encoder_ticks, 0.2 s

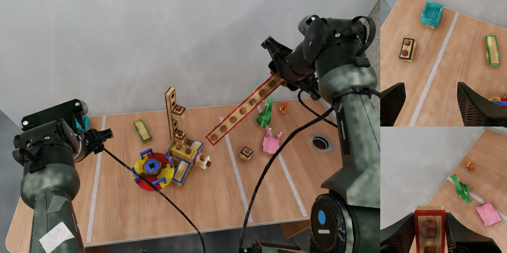R joints -13 82 -85 0 62 42, 367 -231 299, 60 -12 -79, -67 -61 -41, 31. L joints 22 67 -50 0 47 -1, 266 268 198, 49 21 -85, 40 -92 1, 58. Camera -31 33 657, 59 -6 -80, -10 -100 0
1900,2982,1085,2044,2748,2527,31,2293,2812,1475,2044,2584,2039,58

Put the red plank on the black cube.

1895,3018,1070,2045,2772,2259,0,2293,2812,1475,2044,2584,2039,60
